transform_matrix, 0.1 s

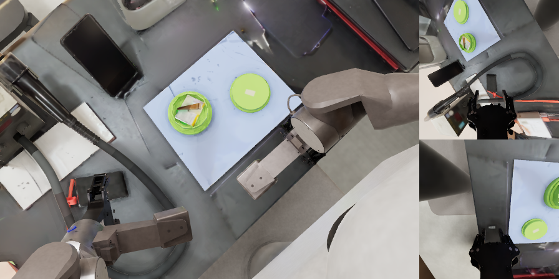R 166 -157 32, 0 0 -100, 100 -2 0, 39. L 297 160 113, 30 -29 -91, -79 46 -41, 69. Camera 136 79 1041, 14 -12 -98, -65 -76 0
right matrix: 0.021 1.000 0.002 0.166 1.000 -0.021 -0.003 -0.157 -0.003 0.002 -1.000 0.032; gripper: 0.039
left matrix: -0.540 -0.786 0.302 0.297 -0.838 0.464 -0.288 0.160 0.086 -0.408 -0.909 0.113; gripper: 0.069

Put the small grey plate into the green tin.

right matrix: 0.018 1.000 0.002 0.167 1.000 -0.018 -0.002 -0.158 -0.002 0.002 -1.000 0.030
left matrix: -0.540 -0.786 0.301 0.297 -0.837 0.465 -0.287 0.160 0.086 -0.407 -0.909 0.113; gripper: 0.070
